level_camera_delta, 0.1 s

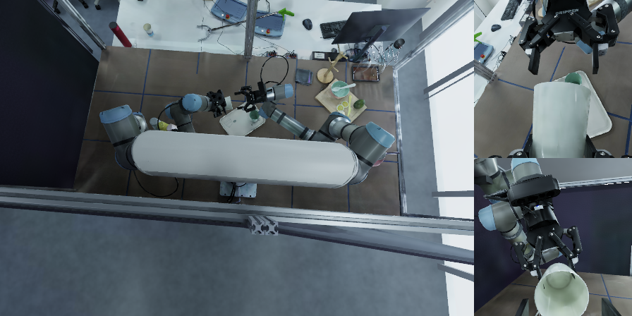R 0 1159 545, -98 9 -17, -17 0 98, 87. L -91 1171 526, 35 87 35, 29 25 -92, 61. Camera 1581, 1 98 18, 100 -1 0

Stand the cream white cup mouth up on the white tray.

R463504491500500500501 L500500500500500500460
